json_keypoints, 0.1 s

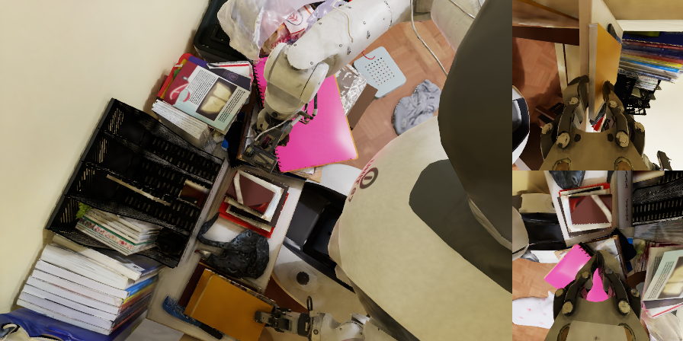R 309 -35 192, -1 43 -90, 100 4 0, 0. L 92 334 23, 81 40 -42, 38 19 91, 22. Camera 229 135 987, 8 -14 -99, -85 -52 0
{"right": {"points": [310.6, -87.0, 300.4, 298.9, -35.4, 192.3, 318.9, -34.6, 192.3]}, "left": {"points": [-5.6, 286.1, 73.5, 100.2, 337.5, 41.5, 84.2, 329.7, 3.6]}}

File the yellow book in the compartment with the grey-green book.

{"right": {"points": [310.6, -86.9, 300.5, 298.9, -35.4, 192.3, 318.9, -34.6, 192.3]}, "left": {"points": [-7.0, 285.2, 74.3, 94.1, 334.5, 31.3, 86.3, 330.8, 13.3]}}
